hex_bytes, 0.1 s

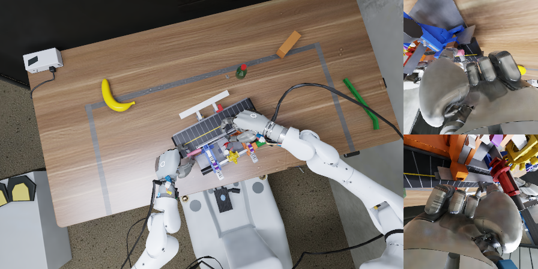R 85 987 108, -55 79 -28, 41 -4 -91, 6, tips -56 -156 226, -55 -168 225, -28 -145 132, -7 -147 129, 13 -153 122. L -36 1018 37, 46 87 16, -58 16 80, 7, tips -61 159 213, -64 178 217, -33 152 123, -12 154 120, 8 159 113. Camera 1133, 0 99 11, 100 0 0

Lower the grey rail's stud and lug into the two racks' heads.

800800800800800800FFF800800800800800800800800800800800800800800800800800800800800800FFF800800800800800800800800800800800800800800800
